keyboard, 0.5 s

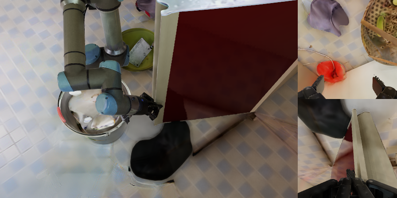R 47 1019 468, 64 71 29, -42 0 91, 1. L 17 896 1521, 50 87 2, -8 2 100, 87. Camera 1339, 0 90 44, 100 0 0

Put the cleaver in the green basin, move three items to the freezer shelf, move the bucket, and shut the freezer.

R> a9 r61 w101 k1 q4 j2 x1
